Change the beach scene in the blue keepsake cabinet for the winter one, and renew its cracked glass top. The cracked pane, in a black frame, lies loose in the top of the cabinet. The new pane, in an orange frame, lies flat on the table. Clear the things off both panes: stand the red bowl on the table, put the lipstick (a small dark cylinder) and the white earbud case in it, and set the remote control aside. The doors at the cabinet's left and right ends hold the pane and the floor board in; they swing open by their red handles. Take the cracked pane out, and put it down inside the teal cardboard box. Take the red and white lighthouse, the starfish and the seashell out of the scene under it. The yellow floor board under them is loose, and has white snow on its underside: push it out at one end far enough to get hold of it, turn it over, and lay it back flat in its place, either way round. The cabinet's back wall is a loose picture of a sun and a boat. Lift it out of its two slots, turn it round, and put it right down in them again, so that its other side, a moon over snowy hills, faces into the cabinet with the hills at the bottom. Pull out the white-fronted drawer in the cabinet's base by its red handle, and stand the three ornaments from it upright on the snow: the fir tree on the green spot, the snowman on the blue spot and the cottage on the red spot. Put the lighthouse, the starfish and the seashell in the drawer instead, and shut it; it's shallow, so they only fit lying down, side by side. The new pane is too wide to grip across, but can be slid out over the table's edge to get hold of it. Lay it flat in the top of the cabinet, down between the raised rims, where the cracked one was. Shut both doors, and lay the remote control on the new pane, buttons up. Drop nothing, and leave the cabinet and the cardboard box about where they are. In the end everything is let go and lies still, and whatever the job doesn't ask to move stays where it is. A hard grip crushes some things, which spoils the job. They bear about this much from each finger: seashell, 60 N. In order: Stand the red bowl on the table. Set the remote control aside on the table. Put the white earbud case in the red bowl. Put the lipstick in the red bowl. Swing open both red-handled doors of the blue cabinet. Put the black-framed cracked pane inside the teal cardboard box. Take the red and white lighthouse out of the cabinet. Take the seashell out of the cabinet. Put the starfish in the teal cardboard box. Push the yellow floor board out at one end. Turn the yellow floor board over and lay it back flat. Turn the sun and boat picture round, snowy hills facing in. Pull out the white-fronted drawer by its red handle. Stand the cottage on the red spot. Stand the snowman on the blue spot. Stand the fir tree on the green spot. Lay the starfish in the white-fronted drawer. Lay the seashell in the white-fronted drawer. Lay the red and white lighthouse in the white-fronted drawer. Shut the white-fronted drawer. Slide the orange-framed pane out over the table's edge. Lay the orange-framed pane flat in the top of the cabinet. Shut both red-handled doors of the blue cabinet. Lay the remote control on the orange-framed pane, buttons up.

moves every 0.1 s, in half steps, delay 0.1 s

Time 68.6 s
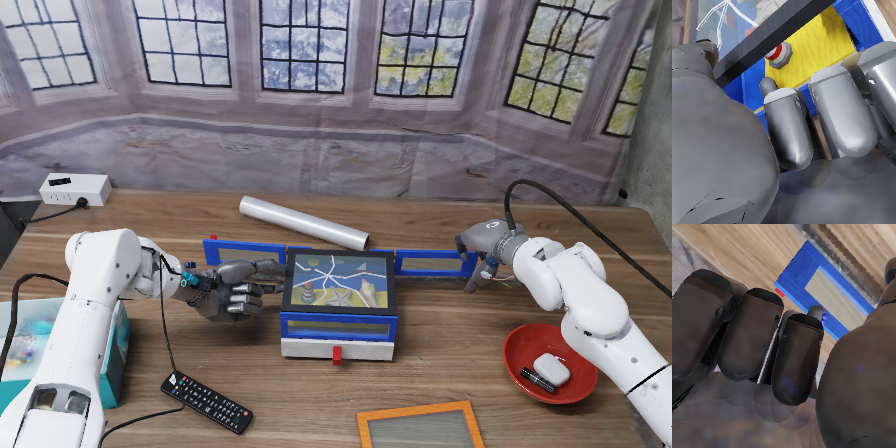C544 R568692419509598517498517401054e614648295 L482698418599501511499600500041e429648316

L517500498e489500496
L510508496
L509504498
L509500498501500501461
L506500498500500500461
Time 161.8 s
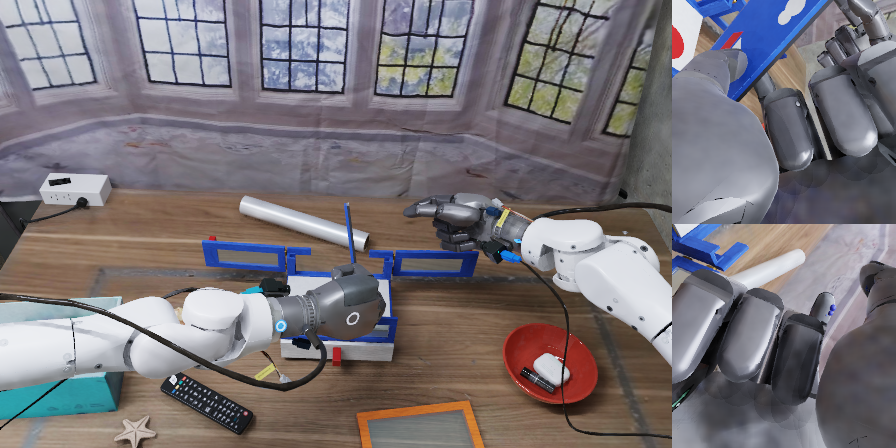C544 R537661425403524507479438425025e618634304 L515675393512540591597475498005e398616311

R492484497507494496500 L490490495497506505498
R490484495509494495500 L490492495495506507498
R493484495509494495500 L489490496497506508498
R492486494507496496500 L492488497498506507498
R495492497 L494490500
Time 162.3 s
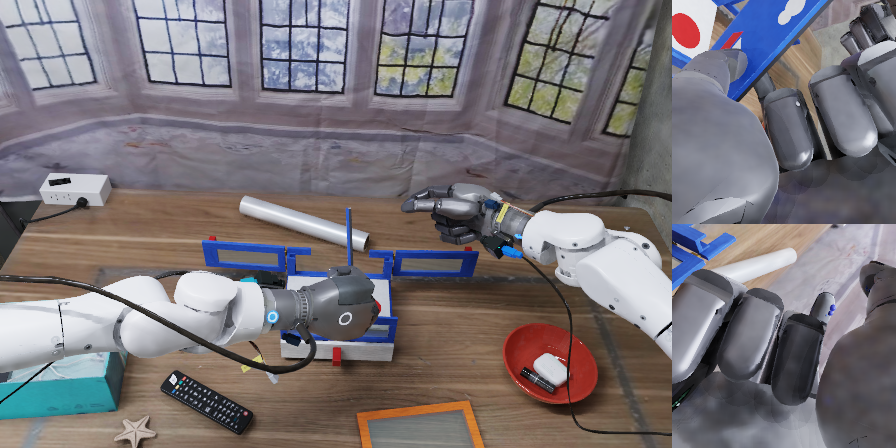C544 R535657425404528505480445419025e619633304 L512675390514545588598481494005e397612311

R496498498 L497492503
L499496501
L499496501
L499496501
hold
hold
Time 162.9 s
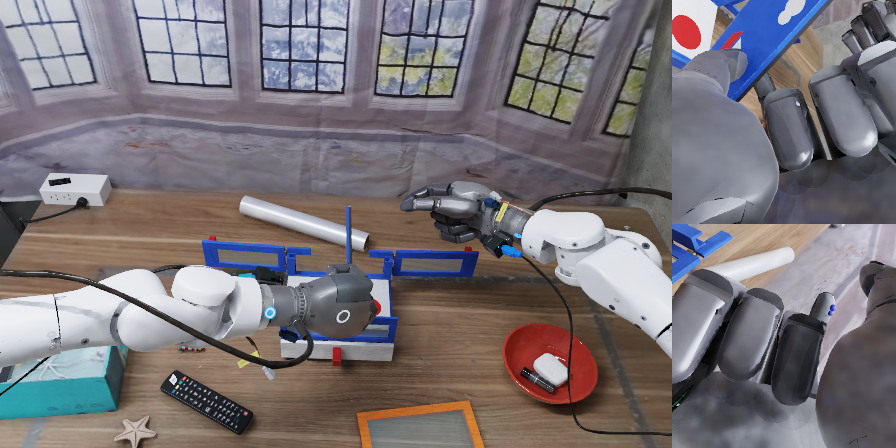C544 R535657424404528505480446419025e619632304 L512674390515545588598482493005e397609311

hold
R489482494510492491500 L488496487492508509498
R480464486524484482500 L475494474483516520498
R474452483529480482500 L469484480484516525498
R474456480529482482500 L471478488489514523498
R476466479528482480506 L486484496495508512498
R474466477527482479506 L498490504
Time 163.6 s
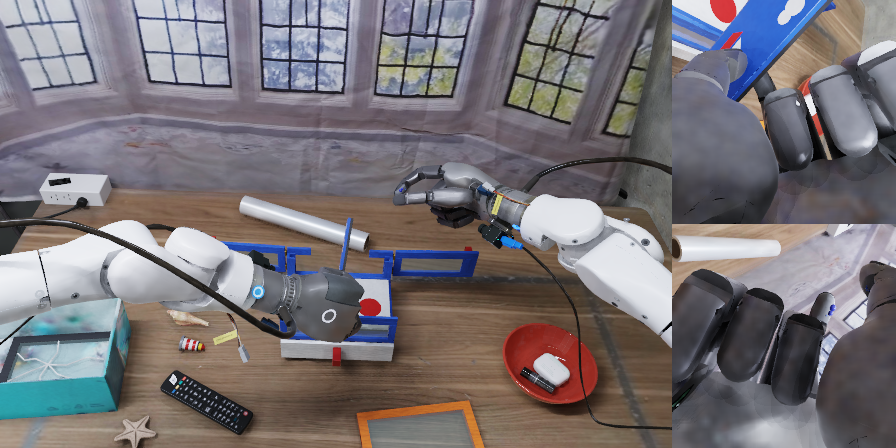C544 R530649421409542500485467407026e620630304 L506673384516559579598496483005e397603312

R474470477527482479500
R475470474528482480500
R473476473527482479500
R475480474527482479500
R475482474527480479500
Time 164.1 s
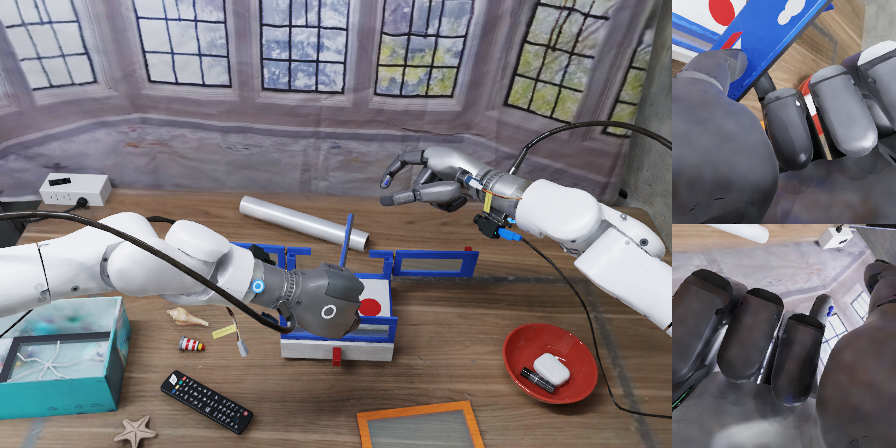C544 R524642415421561499498496400030e622626304 L506672385516559579598497482005e397602313

R476486473525480477500
R477488475524482479500
R477488475525482480500
R480494475525482477505
R480496475525482477505
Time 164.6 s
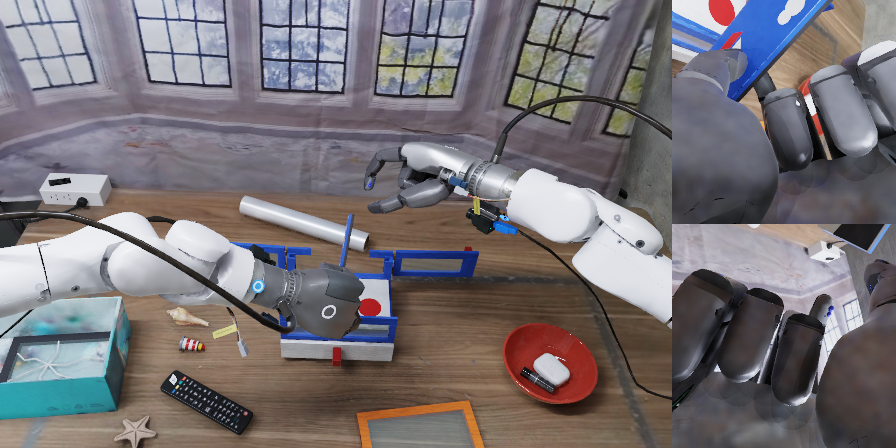C544 R519639409433574503514516402031e622623305 L506672385516559579598497482005e397602313

R482498476525480477500
R483500478525480477500
R483502481524482479500
R483502481523482477500
R483502481524482476500
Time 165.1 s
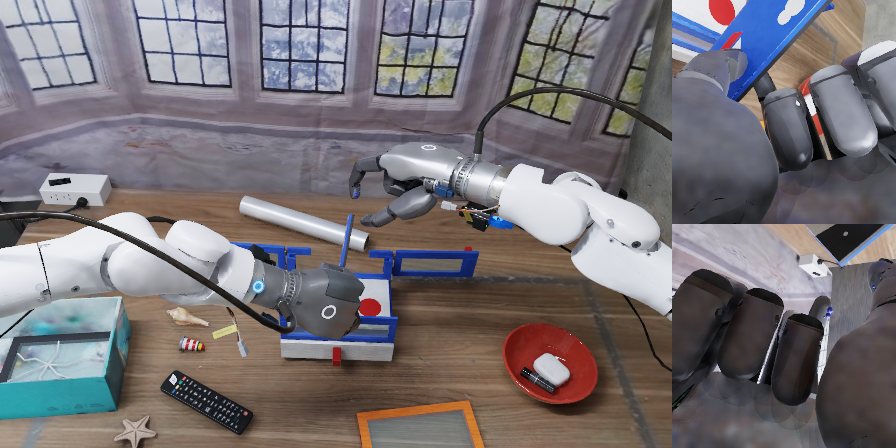C544 R515640404449585512535533412034e622621306 L506672385516559579598497482005e397602313

R484502482525480477500
R484504482523480477500
R485508486523482477500
R488506489524482476500
R489506488523480477500
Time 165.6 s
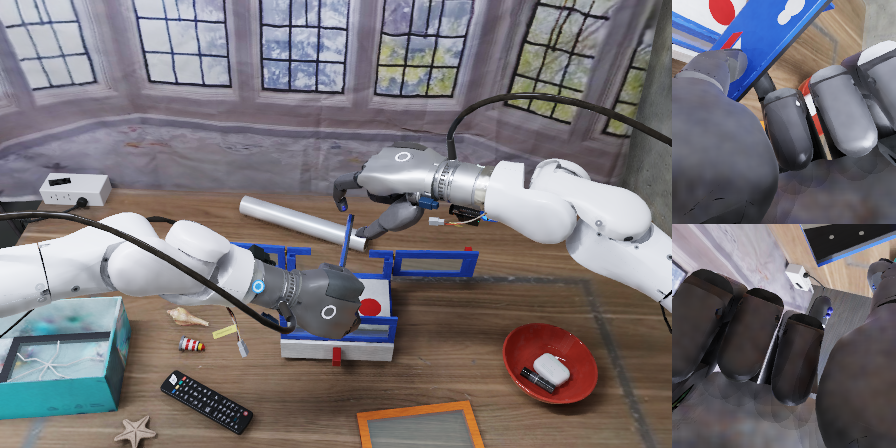C544 R512642400466591524557540428034e621619309 L506672385516559579598497482005e397602313

R491506492521480476500
R493508495521482476500
R492506497523482474500
R493506498523480474500
R493504498521480476500
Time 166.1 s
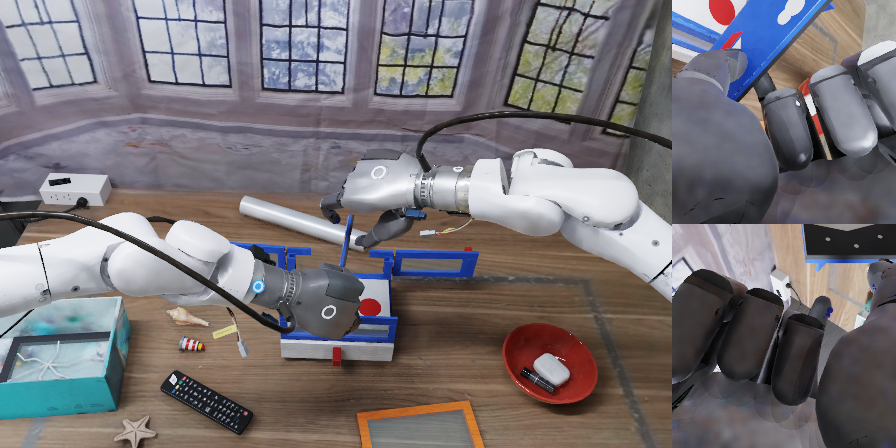C544 R510645399482591539577537448034e618616314 L506672385516559579598497482005e397602313

R496504501521482476500
R496502501520482474500
R494502502520480474500
R495500507520480474500
R497500508520480474500
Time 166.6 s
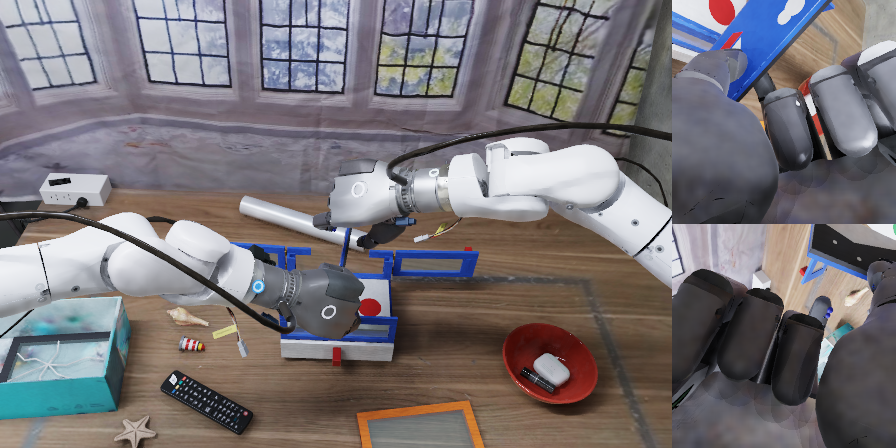C544 R510648399496584553592524469034e614612319 L506672385516559579598497482005e397602313

R497498508518482476500
R497498505517484477500
R497498503509490486500
R496496498
hold
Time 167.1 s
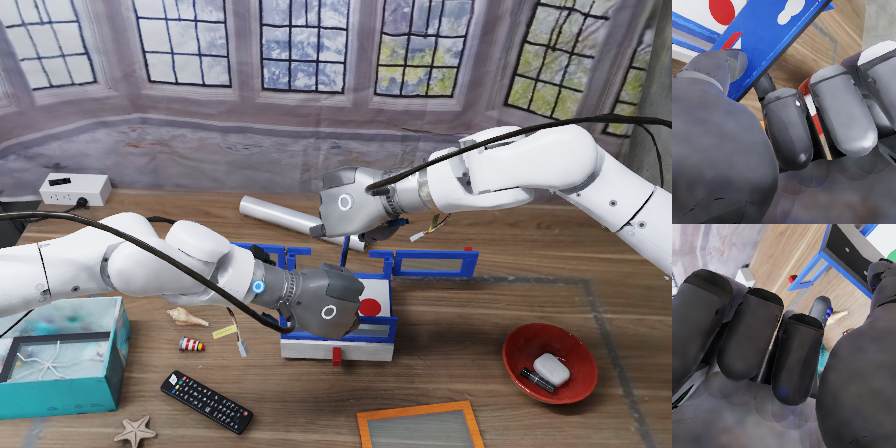C544 R510648400503577564598510483034e610608323 L506672385516559579598497482005e397602313

hold
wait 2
R500514500500496506500
R501528501499494511500
R506526500498498507500
R503522500
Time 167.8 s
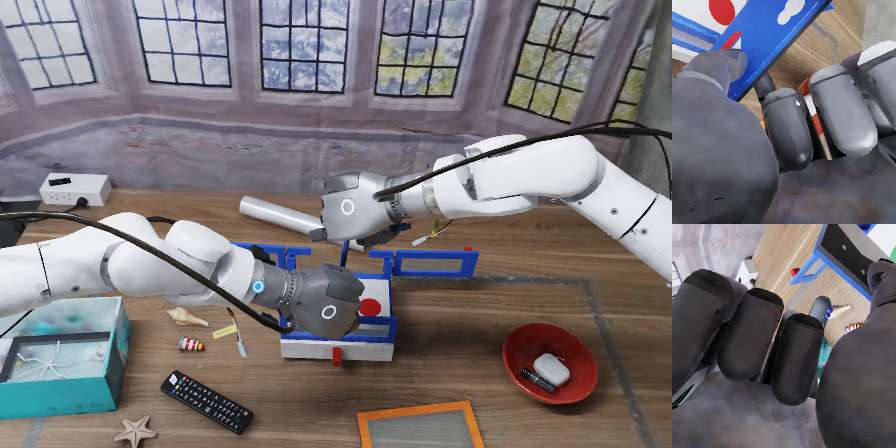C544 R510651400498577564598514486034e611610322 L506672385516559579598497482005e397602313

R499518501
R499522499
R497516497
R497514497
R499512499
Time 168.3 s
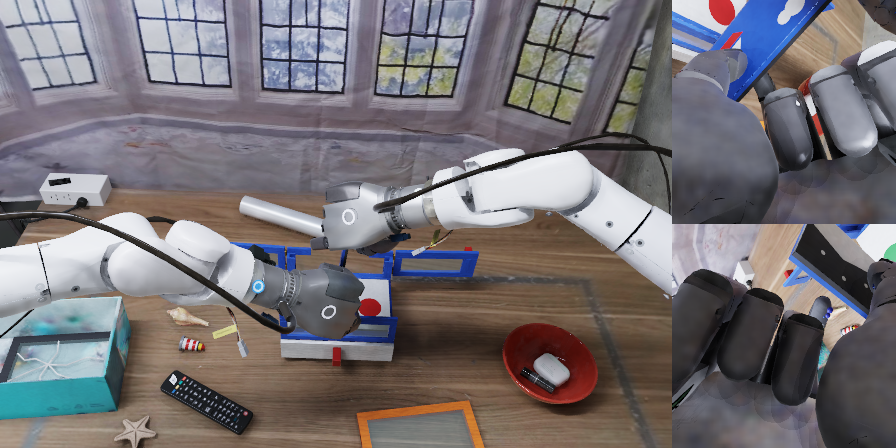C544 R510655401498577564598515486034e611612321 L506672385516559579598497482005e397602313

R497516497
R497518497
R497514497
R499508499500500503464
R500502500500500503464
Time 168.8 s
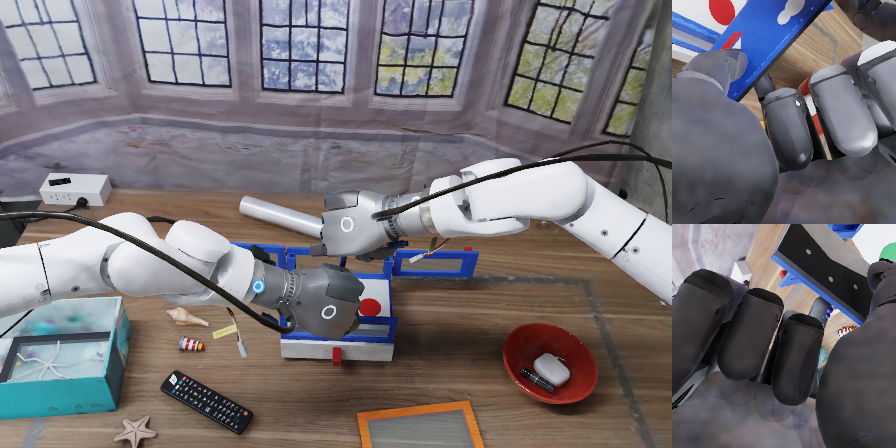C544 R509658400497577564598515486021e611613321 L506672385516559579598497482005e397602313

R501502499500500500495
R500500500
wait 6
L500500500500500500531
L500500500500500500531
L500500500500500500518
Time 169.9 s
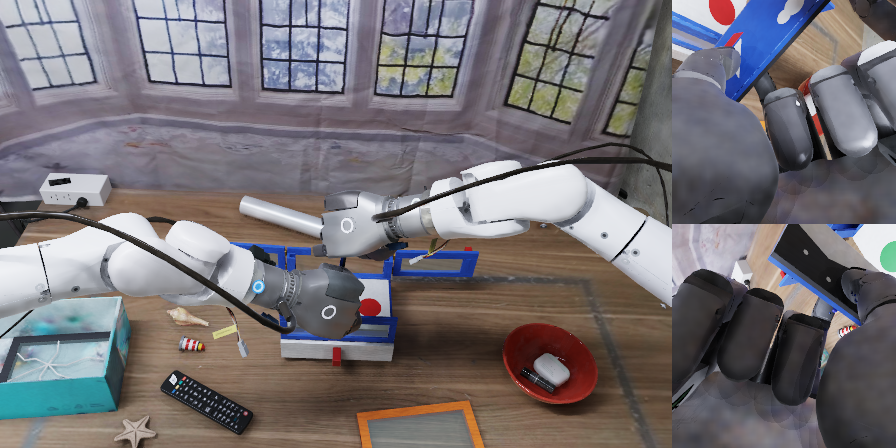C544 R509658400497577564598515486006e612614321 L506673385516559579598497482021e397602313

hold
hold
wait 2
L496498477
L491498454
R504506510496510504498 L475488442492494497500
